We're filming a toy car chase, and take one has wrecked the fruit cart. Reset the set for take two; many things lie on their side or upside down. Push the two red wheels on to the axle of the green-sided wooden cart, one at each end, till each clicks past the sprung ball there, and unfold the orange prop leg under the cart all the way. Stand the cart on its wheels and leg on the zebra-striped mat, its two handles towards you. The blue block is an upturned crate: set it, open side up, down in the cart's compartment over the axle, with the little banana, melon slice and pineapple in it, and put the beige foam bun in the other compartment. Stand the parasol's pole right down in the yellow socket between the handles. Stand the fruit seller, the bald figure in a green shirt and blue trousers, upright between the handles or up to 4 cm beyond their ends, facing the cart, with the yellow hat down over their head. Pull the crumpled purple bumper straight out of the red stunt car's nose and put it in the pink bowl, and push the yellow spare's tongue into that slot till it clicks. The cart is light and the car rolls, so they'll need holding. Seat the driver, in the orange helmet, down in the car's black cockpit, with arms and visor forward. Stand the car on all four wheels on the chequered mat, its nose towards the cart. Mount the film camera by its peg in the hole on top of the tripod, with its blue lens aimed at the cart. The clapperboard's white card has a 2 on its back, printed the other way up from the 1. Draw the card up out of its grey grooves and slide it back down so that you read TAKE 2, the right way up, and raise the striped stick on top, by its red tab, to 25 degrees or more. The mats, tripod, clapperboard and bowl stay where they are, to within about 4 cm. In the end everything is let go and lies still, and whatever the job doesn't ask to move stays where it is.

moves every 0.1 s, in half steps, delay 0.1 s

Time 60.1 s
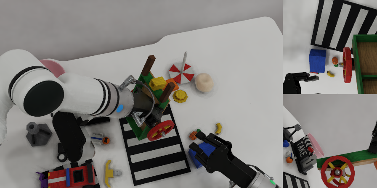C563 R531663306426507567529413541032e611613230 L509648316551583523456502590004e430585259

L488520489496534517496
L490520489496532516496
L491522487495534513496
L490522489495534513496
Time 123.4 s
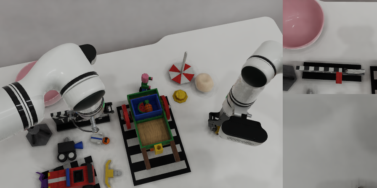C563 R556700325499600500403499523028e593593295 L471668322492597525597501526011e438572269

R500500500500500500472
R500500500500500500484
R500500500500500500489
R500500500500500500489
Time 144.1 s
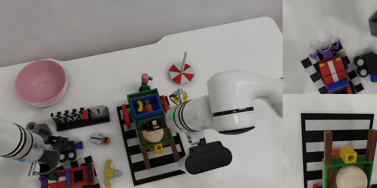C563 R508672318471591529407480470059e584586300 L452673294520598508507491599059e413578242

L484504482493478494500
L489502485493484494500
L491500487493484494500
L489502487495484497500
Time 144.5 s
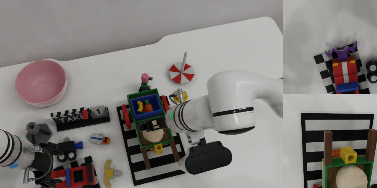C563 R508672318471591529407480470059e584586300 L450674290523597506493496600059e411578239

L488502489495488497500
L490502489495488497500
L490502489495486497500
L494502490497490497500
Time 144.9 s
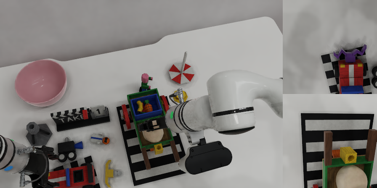C563 R508672318471591529407480470059e584586300 L448674288525597504484500599059e410578237

L495500497
hold
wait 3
L498520500
L496540499
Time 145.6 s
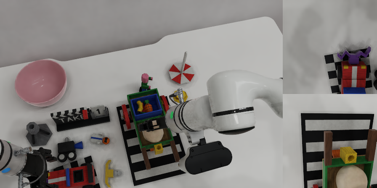C563 R508672318471591529407480470059e584586300 L447675288526597505482500598059e410579236

L499552496
L500548498
L500540498
L504532499
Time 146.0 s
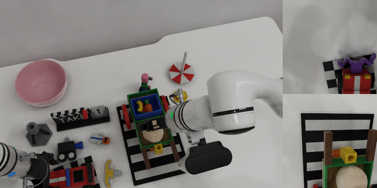C563 R508672318471591529407480470059e584586300 L447684288526597505482500598059e412584237

L507528498
L507522498
L504518499
L504512499
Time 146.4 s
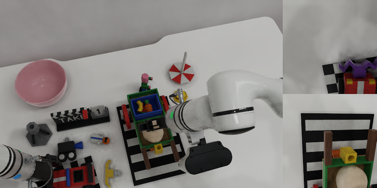C563 R508672318471591529407480470059e584586300 L447688288526597505482500598059e414587237

L504512499
L504514499
L504516499
L504514499
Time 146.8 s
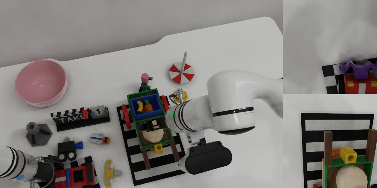C563 R508672318471591529407480470059e584586300 L448691288526597505482500598059e415588237

L504508499
L502504499
hold
hold
L502502499500500500460
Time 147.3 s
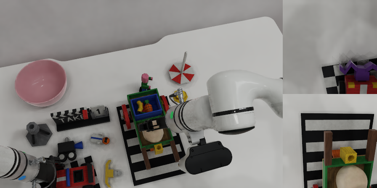C563 R508672318471591529407480470059e584586300 L448692288526597505482500598059e415589238

L502502499500500500460
L502500500500500500460
L500502500500500502460
L500502500500502500460
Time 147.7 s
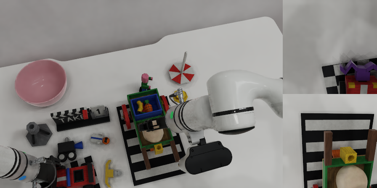C563 R508672318471591529407480470059e584586300 L449692288526597505481500598048e416589238

hold
hold
hold
hold
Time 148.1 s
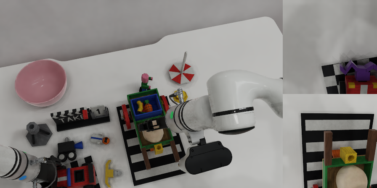C563 R508672318471591529407480470059e584586300 L449692288526596505483500598048e415589238

R501494502502506507487 L498478500
R501486502503512513487 L498454500
R503480503504514519491 L511438515499492498490
R503476505507516522500 L525436531499486494490
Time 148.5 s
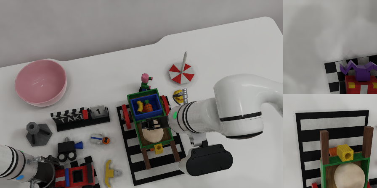C563 R508670319467589532407474475047e587588299 L449687287526597504481501598048e414586238

R504486501504512515500 L522456526501490494490
R502486499503510515500 L528468529498486491490
R503478505505514522500 L540468541495478486490
R503482503504512519500 L539470542499482487490
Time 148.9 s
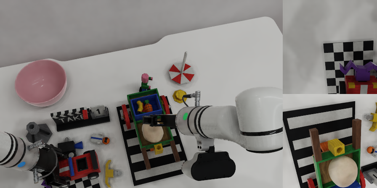C563 R508665320457581540410460484046e596592294 L456678294532595506468505595048e414583241

R504482499502512519500 L539472536498482489490
R501476502504514524500 L543470541495476486490
R502482500504510519500 L542472539499482487490
R502484499502510519500 L538472538497482487490
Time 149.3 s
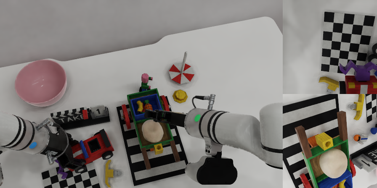C563 R509661321451574545414450490046e602597288 L462674301538592508456510589048e416583245

R501478502502514525500 L545468544494478484490
R502484500501510521500 L541470541497484487490
R502484499499510520500 L540470537497484489490
R501476502500512527500 L545468542493478486490
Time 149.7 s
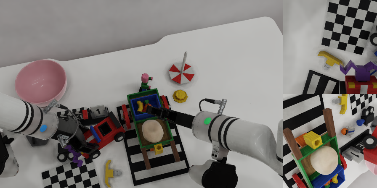C563 R509657321443565551423436496046e609602278 L470668308545589511444518581048e420584250

R502482500501510521500 L542470539495484486490
R502482500501508521500 L540470537493484486490
R500478502500508525500 L542468539492480484490
R503484503499508520500 L542470539495482486490
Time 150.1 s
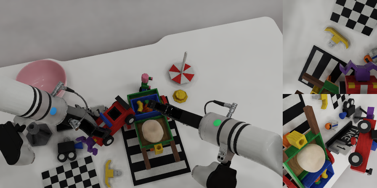C563 R509653322437555555434425500046e614605270 L477664315551585513437527573048e423583254

R503488503500508518500 L532476530497486489490
R502488500500506516500 L530476528496488491490
R502490500499504512500 L527478525496490491490
R501492502500504510500 L524482520498494491490
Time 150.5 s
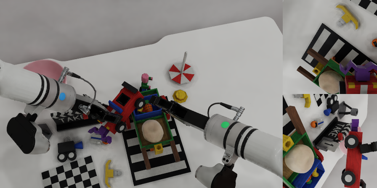C563 R510649322433547558443418502046e616608261 L483660321555582515432534565048e427583257

R501494502500504508500 L517486514498494493490
R502496500498502508500 L516486512497494495490
R500496500500502508500 L516486512497496495490
R502498500501502506500 L516486512499496496490
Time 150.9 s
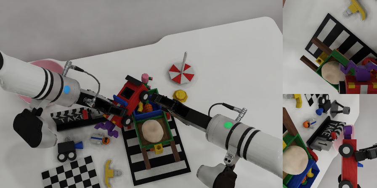C563 R510648322431543559449414503046e617609257 L486658324557580515430538561048e429583259

R502498500499502506500e500502490 L516486512499496494490
R501494502499502506500 L513488514499496494490
L508490508
L507492504
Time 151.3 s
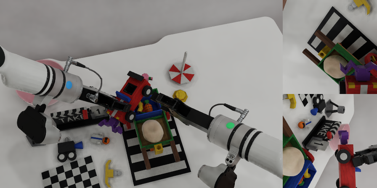C563 R510647322430541559453412505046e617609255 L487657325559579516430541558048e430583260

L506492501
L505494503
L503494503
L503494503
L504494501
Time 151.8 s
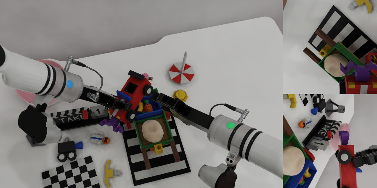C563 R510647322431541559452412505046e617609254 L488656325559579516430541558048e430583260

L502496500
hold
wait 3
R482510508
R465522516
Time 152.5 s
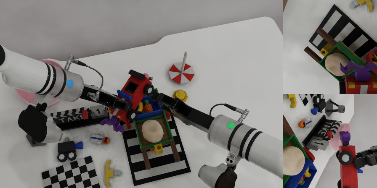C563 R509647323431541559452412505046e617610255 L488656326560579516430541559048e430583260

R456524520
R460522521
R465516516
R474512514
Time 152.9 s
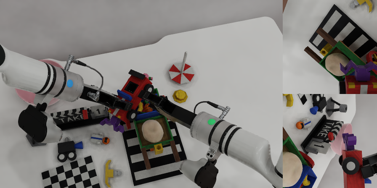C563 R502652327431541559452412505046e609613258 L488656325560579516430541559048e430583260

R478508513
R483508512
R485506511
R490502506
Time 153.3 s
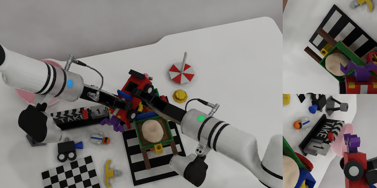C563 R498654329431541559452412505046e605615260 L488656325560579516430541559048e430583260

R490502506
R490504508
R487504509
R488504507
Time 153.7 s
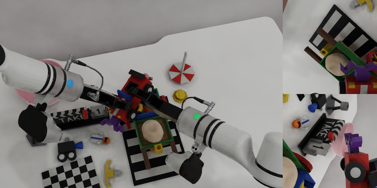C563 R497655331431541560452412505046e603615261 L488656325560579516430541559048e430583260

R493502502
hold
hold
hold
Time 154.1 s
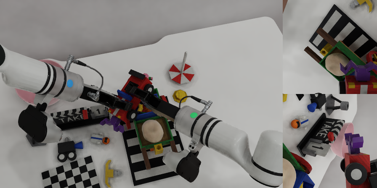C563 R496656331431541559452412505046e602616262 L488656325560579516430541559048e430583260

R500500500500500498460
R500500500500500498460
R498498500500500500467
R500500500500500500471
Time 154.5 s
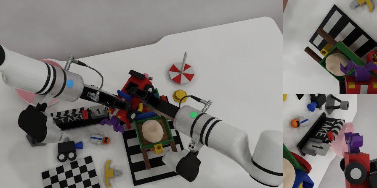C563 R496656332431541560452412505030e602616262 L488656325560579516430541559048e430583260

R500500498500500500471
R500500498500500500471
R500500500
R498500500
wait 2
L500500502500500500514
L500500502500500500512
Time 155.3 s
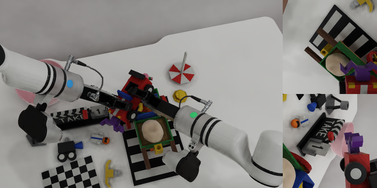C563 R496656331431541560452412505030e602616262 L488656325560579516430541559048e430583260

L500500502500500500511
hold
hold
hold
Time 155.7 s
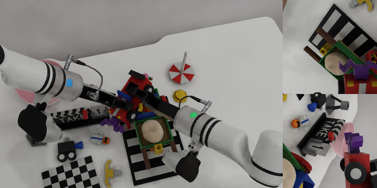C563 R495656331431541560452412505030e602616262 L488656326560579516430541558059e429582260

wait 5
L485480494
L469460490
L461456492510498502500
L465464491520496503500
L477484492530496503500
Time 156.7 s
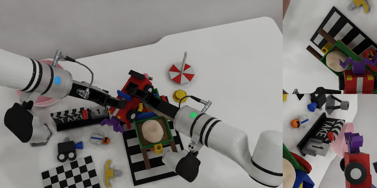C563 R495656331431541560452412505030e602616262 L483648324559578522430537561059e423581254

L485500494536496505500
R499498512493500494490 L493506494537496507500
R499498522489502487490 L493508494537494507500
R500494535484504480490 L496506493535496507500
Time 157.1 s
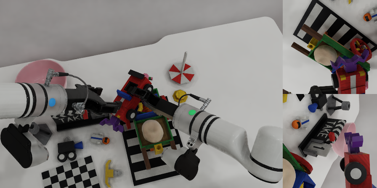C563 R495656334433546558449415509030e600612270 L481648324555571544426517566059e415585239

R500494541477504476490 L496508491535494509500
R500488551478504472490 L498506493537494509500
R503488556478506470490 L500506490536494511500
R501488554478506472490 L500506490533492510500
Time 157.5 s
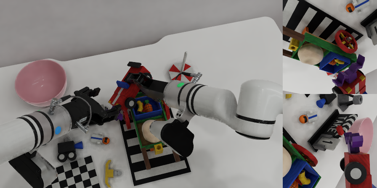C563 R495656341446568549434429525030e593598290 L480649323547561564423494563059e414593225

R502488552479506474490 L504504491531494510500
R503490540486506482490 L504504493519496505500
R505492532489506487490 L501502494517496504500
R506496526489504487490 L501502496519496507500
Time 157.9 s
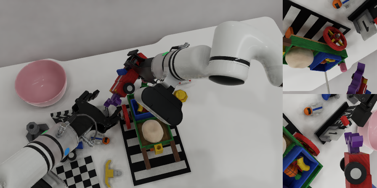C563 R495655348457580541426443535030e581585300 L480649323542551575422478559059e420602214

R504494528490506489490 L501504494515494506500
R501496521490506489490 L503502495514496503500
R501498513494504492490 L501500496510496502500
R501498513495502495490 L499504496511496505500
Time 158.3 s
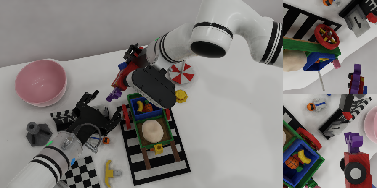C563 R495654351464585538423450539030e575580302 L480650322538546580421470554059e426608207

R503500513492502492490 L501502496517494506500
R503498515492504492490 L501504496517494506500
R500496508495504497490 L501504494515494506500
L499502496513494505500
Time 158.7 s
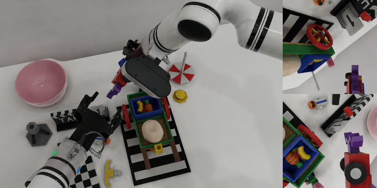C563 R495654354468588534421455542030e569578303 L480650322533538586422460548059e433612201

L501504496508496502500
hold
hold
hold
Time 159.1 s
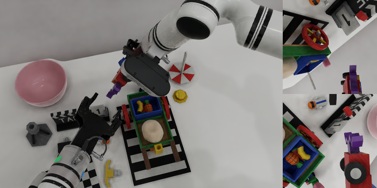C563 R495654354469589534421456543030e569577303 L480650321530534589421457544059e437614198

hold
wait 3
L500500500500500500471
L500500500500500500471
L500500500500500500481
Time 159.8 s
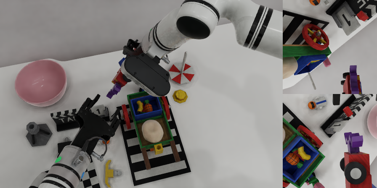C563 R495654354469589534421456543030e569577303 L480650321531534589421456544034e438614197

hold
hold
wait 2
L502512517
L506524534
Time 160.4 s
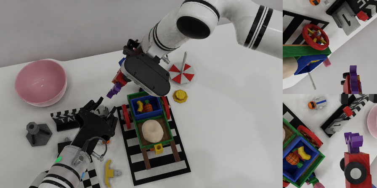C563 R495654354469589534421456543030e569577303 L480651322530534589421456544030e438614198

L509528546
L508524543
L506518536
L505512530
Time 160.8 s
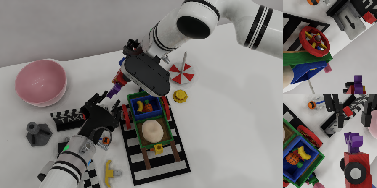C563 R495654354469589534421456543030e569577303 L482656329531535589421457544030e439616206

L506506526
L507504522
L505502520
L503502513
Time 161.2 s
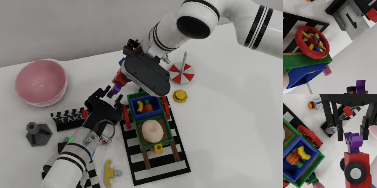C563 R495654354469589534421456543030e569577303 L483659334531535589422457544030e441617211

L501500513
L503502513
L504502515
L503502515
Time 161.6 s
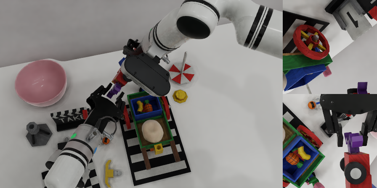C563 R495654354469589534421456543030e569577303 L484660336531535589422456544030e441618213

L500498510
L499498504
hold
hold
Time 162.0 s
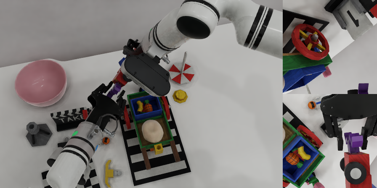C563 R495654354469589534421456543030e569577303 L484660337531535589421456544030e442618214

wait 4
L500498502500500502469
L500498502500500502469
L502498500500500500482
L502498500500500500486
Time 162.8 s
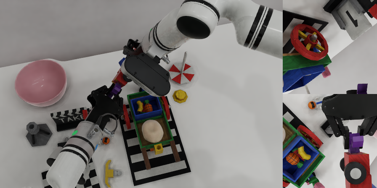C563 R495654354469589534421456543030e569577303 L484660337530535589422456544014e442618214

L502498500500500500486
L500500500500500500486
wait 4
R502500507 L493502488
R506500510 L487502478
R507500512 L488504481
R506498508 L490502483
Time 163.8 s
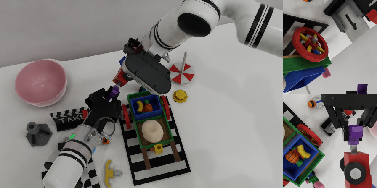C563 R495653355469589534421456543030e569577303 L482660335530535589422456544014e441617212

R506500508 L488504483
R506500508 L486506482
R505500505 L491504487
L492504490
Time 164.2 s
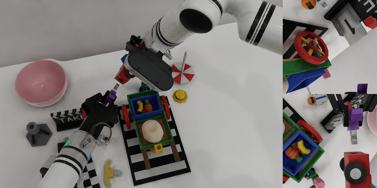C563 R496653357469589534421456543030e569577303 L480660332530535589422456544014e439616209

R501500502 L493504488
R503500503 L491506485
R503500505 L489504485
L492504490
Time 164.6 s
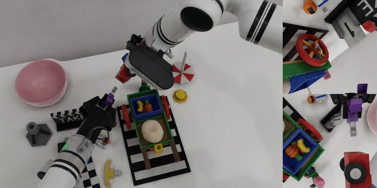C563 R497653357469589534421456543030e569577303 L479660330530534589422456544014e438616208

L495504495
L499502498
L497504497
L497504497
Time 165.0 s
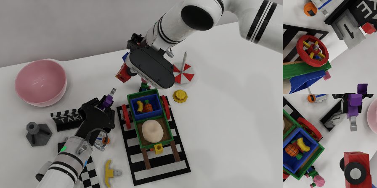C563 R497653358469589534421456543030e569577303 L479660329530534589422456544014e437615207

L499504498
hold
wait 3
L489504510493494496490
L477506517487488493490
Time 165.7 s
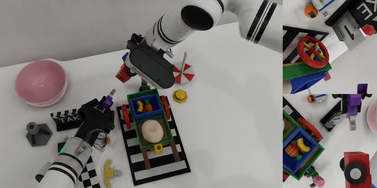C563 R497653357469589534421456543030e569577303 L478661329530536589421457544014e438616207

L466504531484480488490
L462506538481476485490
L458508539479474485490
L453508540479472485490
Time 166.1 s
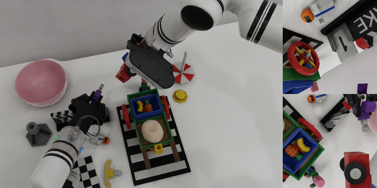C563 R497653357469589534421456543030e569577303 L470663334520545587412470536014e443618211

L447510539479470485490
L445514538481470487490e513500557
L442516535482470487490e496492559
L436514536483474492490
